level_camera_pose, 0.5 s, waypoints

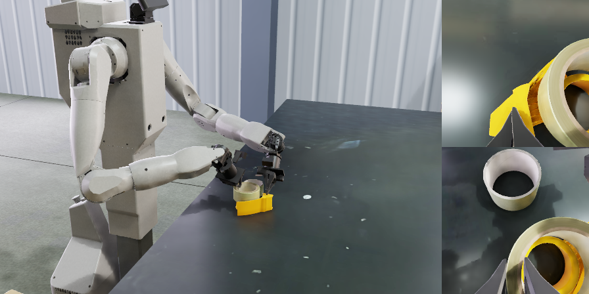R 65 795 1749, 35 78 53, 81 3 -58, 16. L 180 813 1722, -21 70 -68, -95 0 30, 0. Camera 885, 0 34 94, 100 0 0
R516699687535578553581503442016 L545703680479570432405500530000

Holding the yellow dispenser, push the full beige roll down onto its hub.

R516705688535577553581503442000 L545703680479570432404499529000
